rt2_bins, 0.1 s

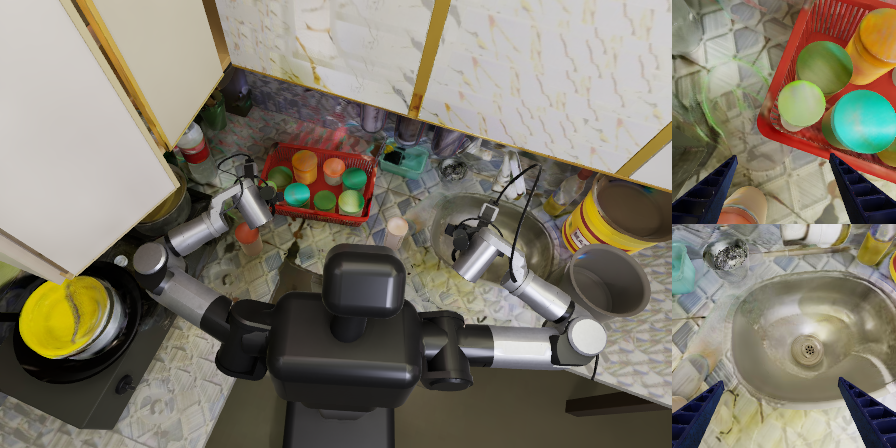R 358 -373 207, 63 -27 -73, -39 -92 0, 103. L 468 283 164, 59 11 -80, 23 -97 4, 85. Camera -193 20 1269, 47 1 -88, 5 -100 1

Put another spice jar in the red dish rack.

0 128 128 128 128 128 128 1 114 134 126 127 132 139 44
